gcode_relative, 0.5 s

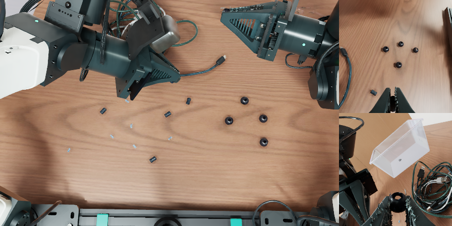R 319 -89 188, 34 94 -5, 76 -30 -58, 14. L 241 0 141, -1 -84 -55, -93 -19 31, 6. Camera -8 -9 685, 32 2 -95, 3 -100 -1

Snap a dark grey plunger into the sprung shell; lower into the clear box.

T1 G91 G1 X-33.8 Y39.2 Z-6.1 A0.0 B0.0 C8.2 S7.4
T2 G91 G1 X32.0 Y17.1 Z39.3 A-14.2 B19.8 C6.8 S0.0
